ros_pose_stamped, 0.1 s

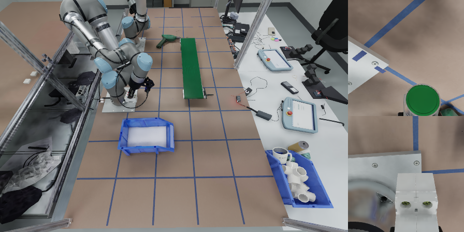R 138 -471 194, -50 3 -87, -6 -100 0, 37. L 108 562 131, 46 -45 -77, 70 71 1, 30. Camera 432 -1055 914, 0 50 -87, 100 -1 -1
right_pose: {position: {x: 0.1379, y: -0.4711, z: 0.1939}, orientation: {x: -0.966, y: 0.030, z: 0.257, w: 0.010}}
right_gripper: {position: 0.0372}
left_pose: {position: {x: 0.1079, y: 0.5619, z: 0.1313}, orientation: {x: 0.356, y: 0.870, z: -0.126, w: 0.316}}
left_gripper: {position: 0.0303}

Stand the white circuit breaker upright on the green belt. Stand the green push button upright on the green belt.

right_pose: {position: {x: 0.1982, y: -0.4497, z: 0.2081}, orientation: {x: -0.966, y: 0.026, z: 0.257, w: 0.009}}
right_gripper: {position: 0.0000}
left_pose: {position: {x: 0.1662, y: 0.5752, z: 0.1694}, orientation: {x: 0.490, y: 0.834, z: -0.116, w: 0.225}}
left_gripper: {position: 0.0000}
